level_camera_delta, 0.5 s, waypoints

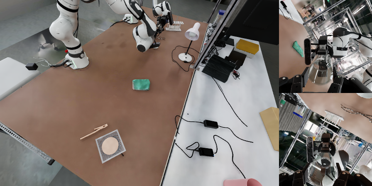R 200 509 1103, 42 0 91, -79 49 37, 55. L 216 510 1145, -42 0 -91, -46 -87 21, 51. Camera 760, 6 81 58, 100 -7 0

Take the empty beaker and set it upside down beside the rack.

R491501482499499500533 L508498520500500500459
